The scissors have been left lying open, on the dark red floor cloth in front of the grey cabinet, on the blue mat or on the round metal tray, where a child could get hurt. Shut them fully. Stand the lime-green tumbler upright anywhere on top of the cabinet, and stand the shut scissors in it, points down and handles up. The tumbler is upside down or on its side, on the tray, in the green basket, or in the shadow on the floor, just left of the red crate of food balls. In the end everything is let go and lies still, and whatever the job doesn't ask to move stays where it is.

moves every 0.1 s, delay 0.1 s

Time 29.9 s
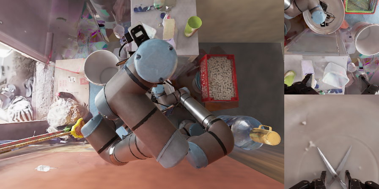C581 R528794292500600500408500540038 L507624310500589546400499501088

R501505499
R501505499
R501505499
R501505499
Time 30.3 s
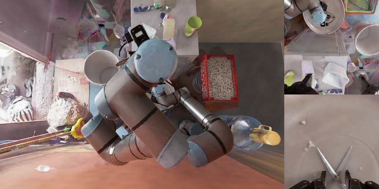C581 R528795292500600500408500540038 L507624310500589546400499501088

R501504499
R501504499
R501503499
R501503499
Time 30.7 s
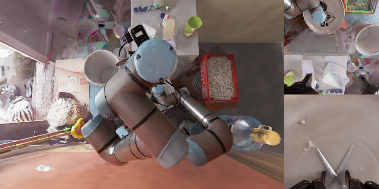C581 R528796292500600500408500540038 L507624310500589546400499501088

R501503499
R501503499
R501503499
R500503499
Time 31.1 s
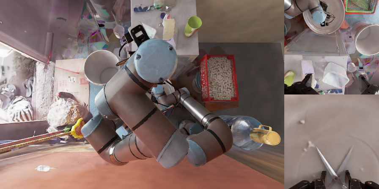C581 R529797291500600500408500540038 L507624310500589546400499501088

R500502500
R500500500
hold
R500499500
R500498499
R500497499
R500496500
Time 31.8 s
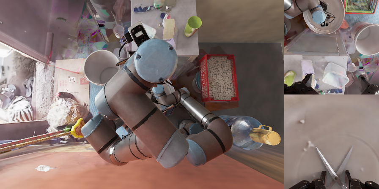C581 R529797292500600500408500540038 L507624310500589546400499501088

R500495500
R500496501
R500496501
R500497501
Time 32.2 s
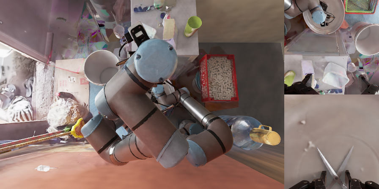C581 R529796291500600500408500540038 L507624310500589546400499501088

R500498501
R499498501
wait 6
R500502499
R500503500
R501503500
R501503500500500500489
